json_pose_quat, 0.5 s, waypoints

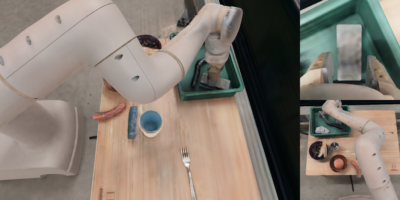R 814 110 58, 24 -12 -96, -43 -90 0, 67. Camera 502 -329 754, 4 45 -89, 100 -7 0
{"arm": {"position": [0.814, 0.110, 0.058], "rotation": [0.031, 0.967, -0.217, 0.132], "gripper": 0.067}}

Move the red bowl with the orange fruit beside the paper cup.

{"arm": {"position": [0.743, 0.106, 0.116], "rotation": [-0.028, 0.986, -0.124, 0.111], "gripper": 0.038}}
